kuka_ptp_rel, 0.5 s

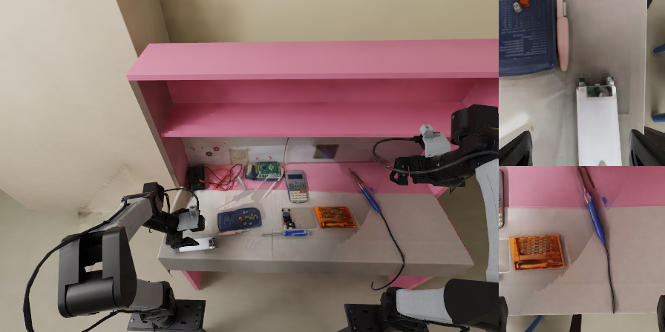R joints -13 78 97 -83 -7 -10, 279 -355 306, 46 1 -89, -2 -100 -2, 98. L joints 11 80 43 -52 35 96, 223 255 71, 12 -56 -82, -99 -10 -8, 65. Camera -118 50 801, 66 4 -75, 3 -100 -2

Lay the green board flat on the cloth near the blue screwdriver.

L: PTP_REL {A1 -23.11, A2 9.46, A3 9.15, A4 12.78, A5 -6.20, A6 -29.14}
L: GRIP(84.5)
